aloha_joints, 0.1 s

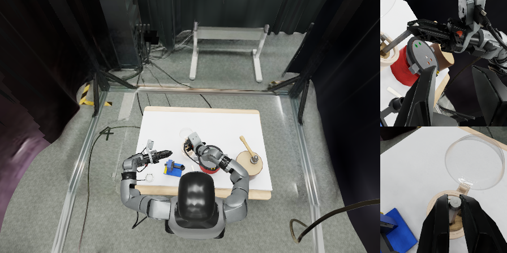R joints -58 -24 51 10 69 37 -21, 376 42 190, 63 54 -55, 64 -77 -2, 12. L joints -23 54 -3 15 -70 57 -60, 289 135 244, 34 -94 -8, -52 -26 81, 36. Camera -124 22 1224, 50 1 -87, 2 -100 0
[-0.395, 0.951, -0.055, 0.255, -1.219, 1.000, -1.050, 0.44, -1.005, -0.421, 0.893, 0.170, 1.197, 0.645, -0.366, 0.14]

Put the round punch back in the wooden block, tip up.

[-0.395, 0.951, -0.055, 0.255, -1.219, 1.000, -1.050, 0.44, -0.989, -0.410, 0.910, 0.193, 1.171, 0.617, -0.347, 0.00]
